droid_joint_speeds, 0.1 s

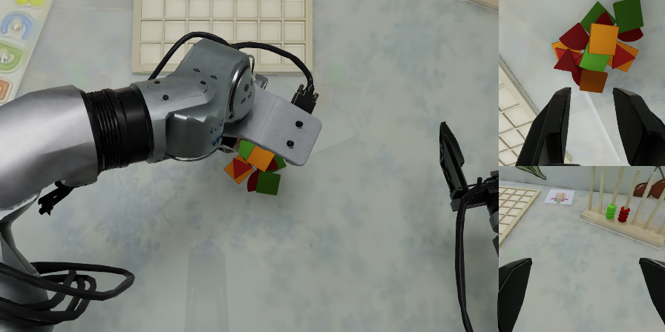R joints 5 -16 -24 -34 17 34 30, 275 -232 110, 93 19 -32, 19 -98 -1, 82. L joints -106 34 -101 3 -36 41 -54, 272 26 61, -6 -8 -100, -92 40 3, 32. Camera 151 5 686, 13 1 -99, 3 -100 0

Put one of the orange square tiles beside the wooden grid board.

[0.00, 0.00, 0.00, 0.00, 0.00, 0.00, 0.00, 0.00, 0.08, 0.18, -0.02, 0.11, 0.10, -0.42, -0.13, 0.62]
